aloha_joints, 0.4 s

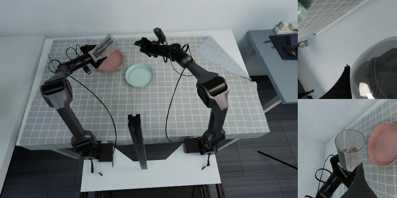R joints 24 108 -88 77 27 -15, 467 29 256, 55 75 -36, 4 -46 -89, 47. L joints 19 117 -75 -96 62 -34, 509 262 176, 68 -70 -22, 73 59 36, 80. Camera -196 -7 937, 46 0 -89, -4 -100 -2
[0.335, 2.044, -1.307, -1.679, 1.081, -0.589, 0.80, 0.424, 1.893, -1.542, 1.349, 0.467, -0.265, 0.47]

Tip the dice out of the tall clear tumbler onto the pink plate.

[0.447, 2.170, -1.413, -1.682, 1.170, -0.438, 0.39, 0.421, 1.894, -1.535, 1.353, 0.464, -0.264, 0.46]
